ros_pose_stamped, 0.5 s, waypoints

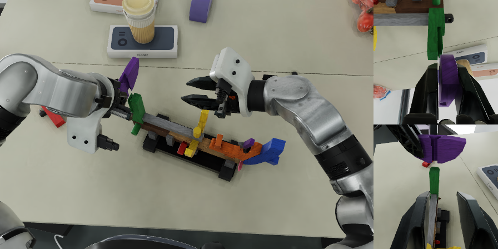R 334 16 216, 13 93 -33, 99 -14 0, 24. L 314 143 189, 46 -10 -88, 23 97 2, 12. Camera 62 -18 683, 41 6 -91, 14 -99 0
right_pose: {position: {x: 0.3340, y: 0.0163, z: 0.2157}, orientation: {x: -0.617, y: -0.535, z: -0.437, w: 0.378}}
right_gripper: {position: 0.0242}
left_pose: {position: {x: 0.3145, y: 0.1426, z: 0.1889}, orientation: {x: 0.116, y: 0.964, z: -0.021, w: 0.240}}
left_gripper: {position: 0.0117}

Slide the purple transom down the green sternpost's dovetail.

right_pose: {position: {x: 0.3340, y: 0.0164, z: 0.2157}, orientation: {x: -0.616, y: -0.535, z: -0.437, w: 0.378}}
right_gripper: {position: 0.0243}
left_pose: {position: {x: 0.3149, y: 0.1431, z: 0.1801}, orientation: {x: 0.115, y: 0.965, z: -0.026, w: 0.236}}
left_gripper: {position: 0.0000}
